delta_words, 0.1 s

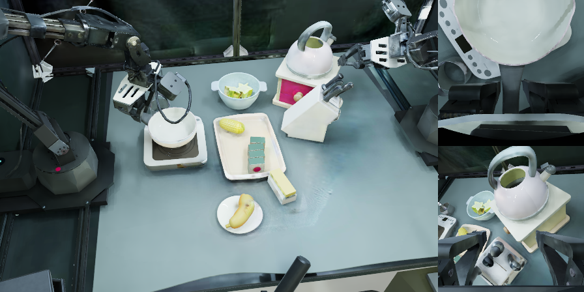R 316 589 821, -59 57 57, 80 37 46, 62. L -186 687 744, 0 100 0, -37 0 -93, 26. Camera 786, 0 73 68, 100 0 0

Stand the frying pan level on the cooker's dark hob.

R right 0 tipaway 0 L left 1 down 5 away 1 tipaway 0 close 26
